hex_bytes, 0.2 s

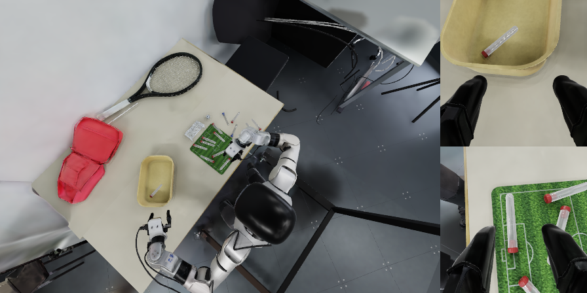R 43 808 142, -50 71 -50, -72 -1 69, 41. L -266 778 -118, -22 63 74, 97 17 14, 55. Camera 880, 0 97 24, 100 0 0

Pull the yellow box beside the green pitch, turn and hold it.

8487F788185662D7A78429AE8819826EC7508727A8
